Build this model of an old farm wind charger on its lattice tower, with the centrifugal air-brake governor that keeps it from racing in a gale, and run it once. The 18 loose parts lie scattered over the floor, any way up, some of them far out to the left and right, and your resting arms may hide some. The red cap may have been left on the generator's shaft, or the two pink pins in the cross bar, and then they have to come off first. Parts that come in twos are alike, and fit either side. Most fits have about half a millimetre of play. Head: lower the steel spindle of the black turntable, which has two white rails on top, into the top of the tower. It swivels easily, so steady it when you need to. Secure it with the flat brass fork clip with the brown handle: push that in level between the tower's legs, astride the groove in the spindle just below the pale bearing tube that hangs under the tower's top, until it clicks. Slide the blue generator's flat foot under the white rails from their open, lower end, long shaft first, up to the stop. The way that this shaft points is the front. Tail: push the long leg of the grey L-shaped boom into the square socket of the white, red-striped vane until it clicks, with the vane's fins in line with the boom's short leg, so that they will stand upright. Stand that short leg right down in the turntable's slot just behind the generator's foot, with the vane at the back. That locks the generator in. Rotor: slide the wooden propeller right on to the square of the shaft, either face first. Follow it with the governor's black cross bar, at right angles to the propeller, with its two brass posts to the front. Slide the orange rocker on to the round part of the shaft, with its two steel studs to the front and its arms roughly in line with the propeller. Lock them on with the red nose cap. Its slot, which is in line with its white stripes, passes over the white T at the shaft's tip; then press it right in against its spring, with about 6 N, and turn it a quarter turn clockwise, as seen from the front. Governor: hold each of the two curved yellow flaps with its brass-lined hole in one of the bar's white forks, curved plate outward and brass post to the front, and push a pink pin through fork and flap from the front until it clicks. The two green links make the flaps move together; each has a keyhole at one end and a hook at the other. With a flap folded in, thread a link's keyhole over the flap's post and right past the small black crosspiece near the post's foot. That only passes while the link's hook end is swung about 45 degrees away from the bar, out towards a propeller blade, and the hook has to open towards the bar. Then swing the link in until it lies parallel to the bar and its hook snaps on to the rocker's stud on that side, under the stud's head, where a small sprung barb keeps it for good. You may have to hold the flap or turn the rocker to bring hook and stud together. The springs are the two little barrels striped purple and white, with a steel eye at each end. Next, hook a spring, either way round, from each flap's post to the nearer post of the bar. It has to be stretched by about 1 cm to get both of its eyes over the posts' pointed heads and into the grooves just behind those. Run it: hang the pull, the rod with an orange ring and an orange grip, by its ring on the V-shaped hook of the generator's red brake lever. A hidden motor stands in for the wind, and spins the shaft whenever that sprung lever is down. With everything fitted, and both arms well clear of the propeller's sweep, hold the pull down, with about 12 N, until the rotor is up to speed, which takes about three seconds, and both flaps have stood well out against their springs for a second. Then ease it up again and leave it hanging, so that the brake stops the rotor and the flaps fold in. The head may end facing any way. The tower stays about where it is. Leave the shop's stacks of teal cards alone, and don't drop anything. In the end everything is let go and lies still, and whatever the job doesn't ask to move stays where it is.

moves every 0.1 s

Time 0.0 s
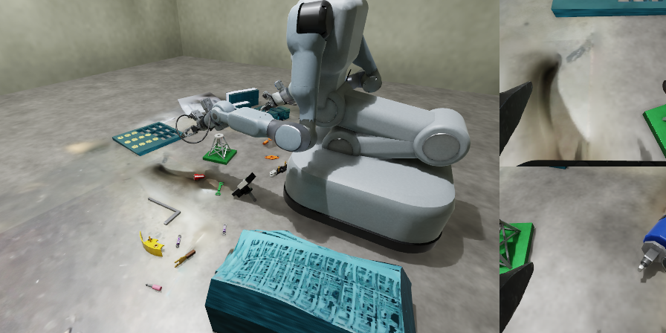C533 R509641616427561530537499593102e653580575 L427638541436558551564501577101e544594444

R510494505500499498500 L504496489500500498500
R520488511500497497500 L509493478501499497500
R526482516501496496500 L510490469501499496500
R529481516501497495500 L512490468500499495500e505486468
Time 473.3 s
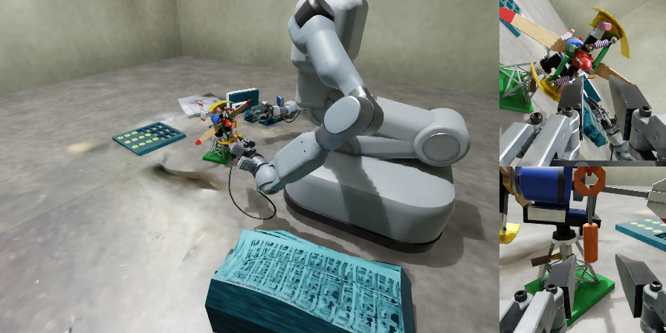C533 R497645608408509462462499592034e626590592 L488622500459493591547413514021e569559402

hold
hold
hold
hold
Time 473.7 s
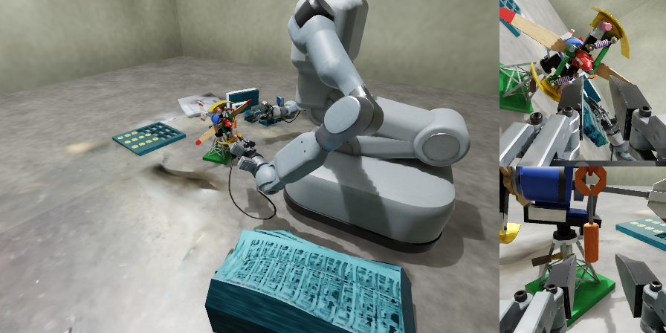C533 R497645608408509462462499592034e626590592 L488622500459493591547413514021e569559402

hold
hold
hold
hold
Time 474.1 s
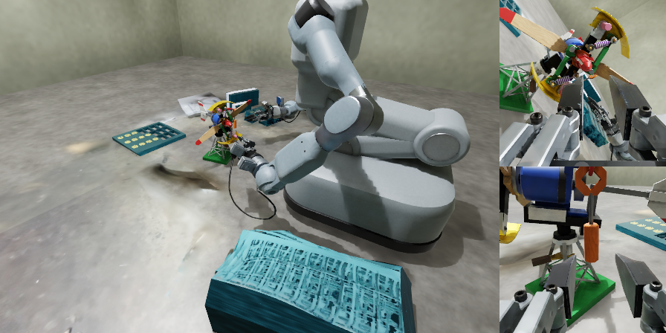C533 R497645607408509462462499592034e626590592 L488622500459493591547413514021e569559402

done
